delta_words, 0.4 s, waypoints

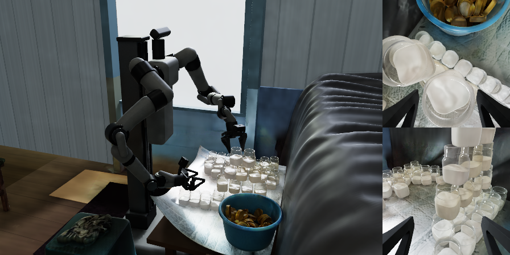R 39 799 1497, 91 8 41, 41 1 -91, 75. L 214 674 1536, 15 86 -49, -96 0 -28, 64. Base. Camera 978, 0 34 94, 100 0 0

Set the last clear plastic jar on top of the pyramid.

R right 0 tipaway 0 open 1 L right 1 up 11 away 33 tipaway 0 open 1 B500500499
